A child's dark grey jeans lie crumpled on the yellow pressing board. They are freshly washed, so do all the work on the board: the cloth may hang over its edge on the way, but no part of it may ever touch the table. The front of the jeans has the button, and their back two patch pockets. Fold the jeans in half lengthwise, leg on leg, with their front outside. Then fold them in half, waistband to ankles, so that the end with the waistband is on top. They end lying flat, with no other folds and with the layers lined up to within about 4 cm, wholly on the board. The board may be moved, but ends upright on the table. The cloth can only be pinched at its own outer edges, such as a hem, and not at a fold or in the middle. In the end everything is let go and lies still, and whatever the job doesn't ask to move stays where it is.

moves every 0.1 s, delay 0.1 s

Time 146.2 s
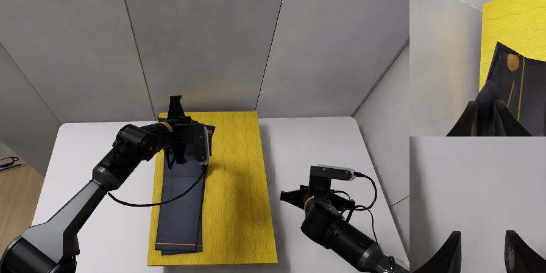C558 R572679326529577557596480478029 L492654358545564563506568427011

L503471463510504494490
L503474460509504493490
L503475467508504493490
L503478466507504493490
L503480467507504493490
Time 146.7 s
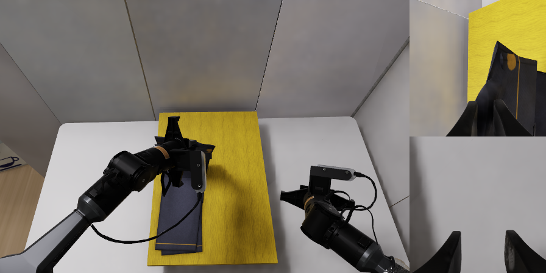C558 R572679326529577557596480478029 L492655345548562562503569428011

L503481468507503492490
L503480472507503492490
L504478477506503492490
L504477480506503492490
L504477482506503492490
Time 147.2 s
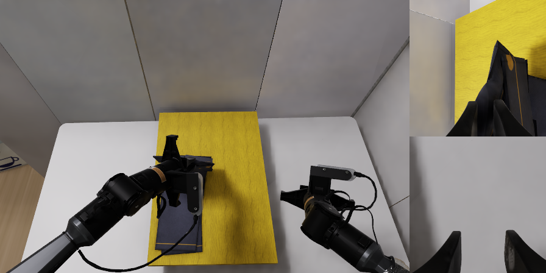C558 R572679326529577557596480478029 L492658334550562561501569428011

L504477485506503492490
L505477487506503493490
L505476488506503493490
L505476488506503493490
L505476488506502492490
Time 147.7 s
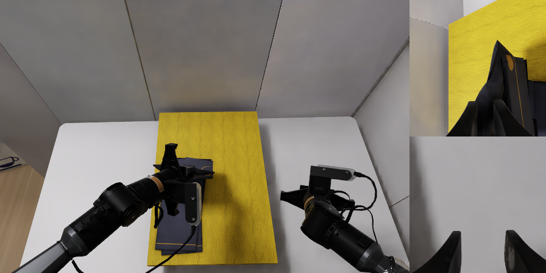C558 R572679326529577557596480478029 L491659330551562560500569428011

L505476490506502492490
L505475493506502492490
L505475495506502492490
L506474496506502493490
L506474496506502493490
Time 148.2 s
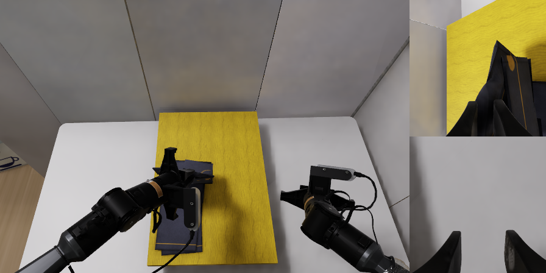C558 R572679326529577557596480478029 L491659328552562560500570428011

L506474496506501492490
L506474496506501492490
L505478498505501494490
L503486499503501496490
L501492500
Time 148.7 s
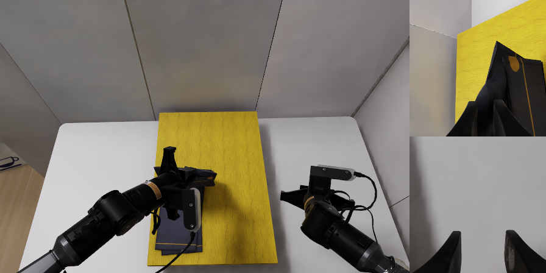C558 R572679326529577557596480478029 L493654327555556562503573431011

L501495500
L501497500
hold
hold
hold
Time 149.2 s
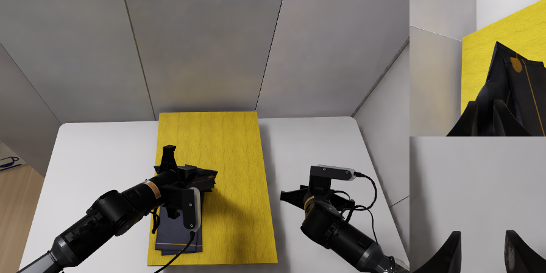C558 R572679326529577557596480478029 L493653327556555562503574432011

hold
hold
hold
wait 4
L499504496
L498508493500499501490
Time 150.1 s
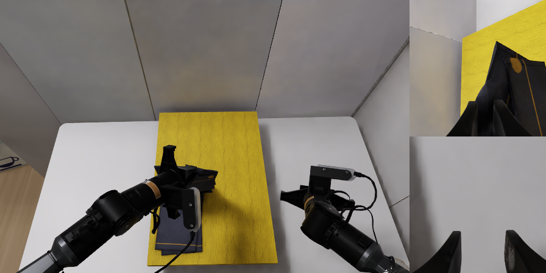C558 R572679326529577557596480478029 L493653327556555562503573432011

L497517482
L495525474
L495531469499501502490
L495532468
L496523477
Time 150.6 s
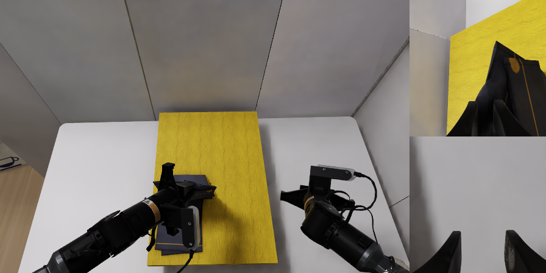C558 R572679326529577557596480478029 L492661317556556561503572431011

L496523477500502501490
L496526475500503501490
L497523478
L496526478499501501490
L496529476499501501490
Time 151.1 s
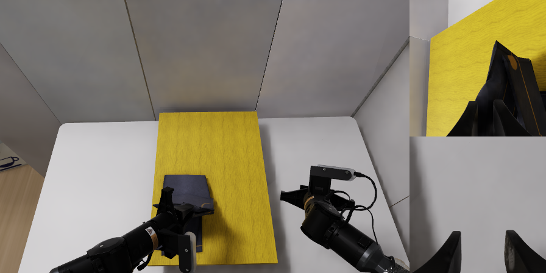C558 R572679326529577557596480478029 L491670308557557559501572431011

L497525482
L495528483499500501490
L494531482498500502490
L494528485
L494532487499499503490
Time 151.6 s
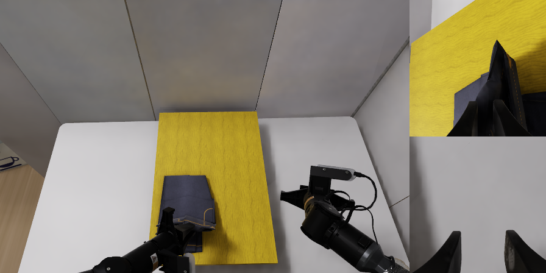C558 R572679326529577557596480478029 L491680299560558556500570428011

L494535490498498504490
L495532492498498504490
L495529497499497505490
L495527500499497505490
L495526501499496505490
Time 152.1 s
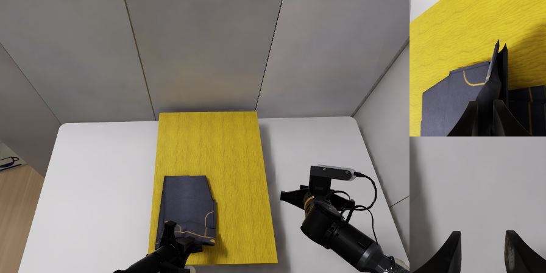C558 R572679326529577557596480478029 L492690294558562553499566425011

L494523501499496505490
L495519502500497504490
L494516503500497504490
L495514503501498504490
L494514503501498504490
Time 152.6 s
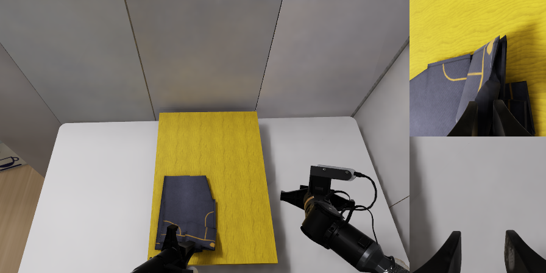C558 R572679326529577557596480478029 L492696294555565552499563422011

L494514503500497504490
L494514503500497504490
L495511503501498504490
L495507503502499503490
L495505503503499503490
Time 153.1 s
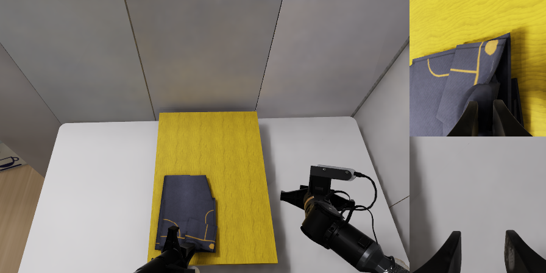C558 R572679326529577557596480478029 L491700293553568551500560420011

L495504504503499502490
L495504504503499502490
L494504504502499502490
L495504503502499502490
L497503502
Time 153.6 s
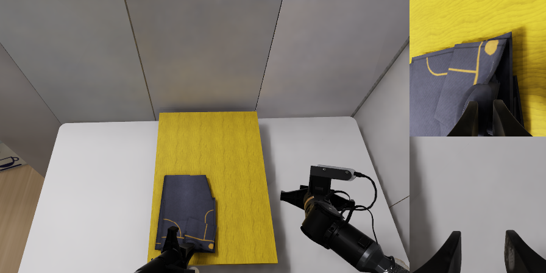C558 R572679326529577557596480478029 L490700294552568552499562421011

L498501502
hold
hold
hold
hold
L500500498500500500514
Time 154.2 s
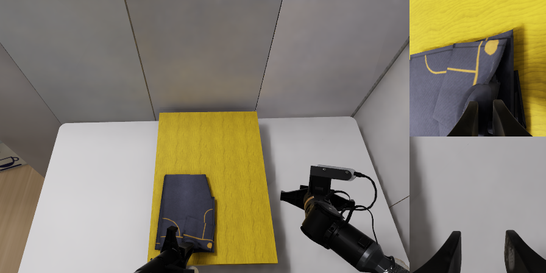C558 R572679326529577557596480478029 L490701294551568553499562422011

L500501496500500500511
L501491489500500500517
L502482483500500499509
L493465494503498493505
L485451507506495486500
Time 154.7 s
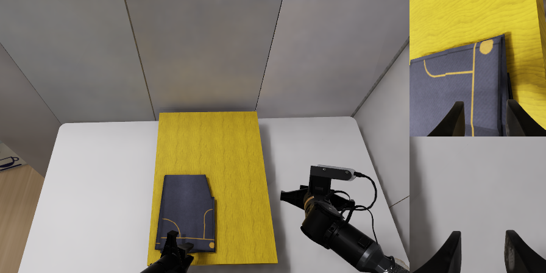C558 R572679326529577557596480478029 L490697290552566554499564423029

L479443517509493481500
L476443520510493481500
L475444521510492482500
L474443522511491482500
L482461515507493488500
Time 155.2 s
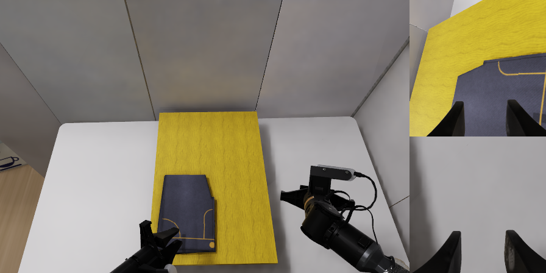C558 R572679326529577557596480478029 L481674297560542568524572434029

L491478508504496494500
L498489502502499497500
L501493500
L502493499
L502494499
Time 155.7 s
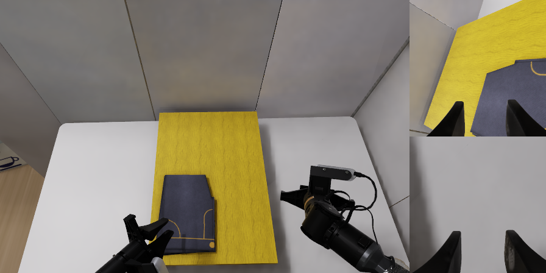C558 R572679326529577557596480478029 L478669299559537572530573438029

L502494499
L501496500
L501498500
hold
hold
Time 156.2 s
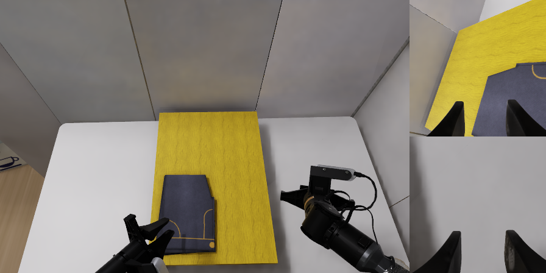C558 R572679326529577557596480478029 L478668299560536572530573438029

hold
hold
hold
hold
hold
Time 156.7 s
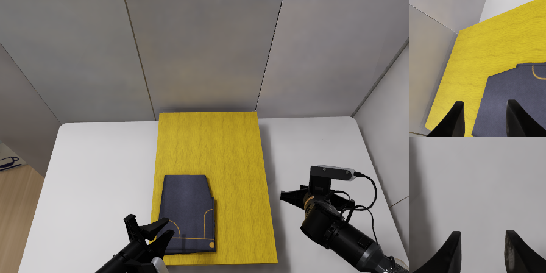C558 R572679326529577557596480478029 L478668299560536572530572438029

hold
hold
hold
hold
hold
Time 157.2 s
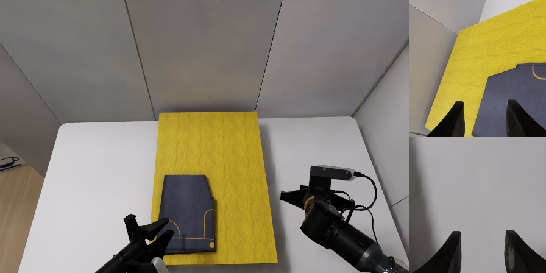C558 R572679326529577557596480478029 L478668299560536572530572438029

hold
hold
hold
hold
hold
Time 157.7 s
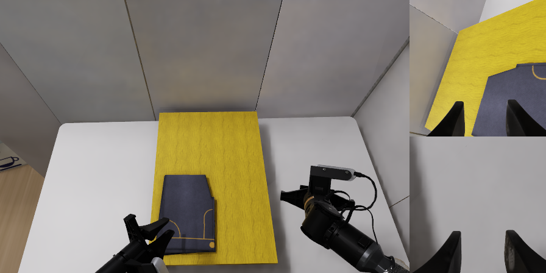C558 R572679326529577557596480478029 L478668299560536572530572438029

done
